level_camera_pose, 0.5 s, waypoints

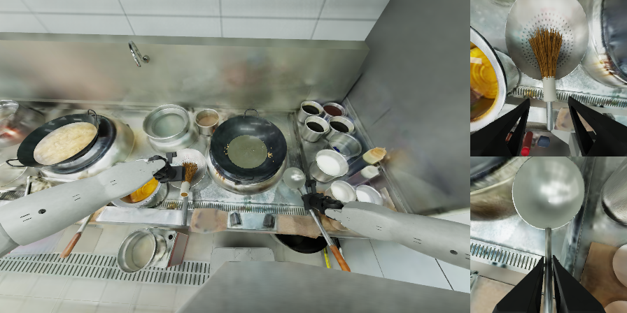R 373 791 244, -10 86 50, 98 0 19, 14. L -287 682 312, -2 97 24, 100 -1 9, 65. Base. Camera 846, 0 84 54, 100 0 0
R593698311490586550598500519014 L428670328498597524600499509065 B500500500

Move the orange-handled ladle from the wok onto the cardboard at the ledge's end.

R593703315490586550598501519000 L428670328498597524600499509066
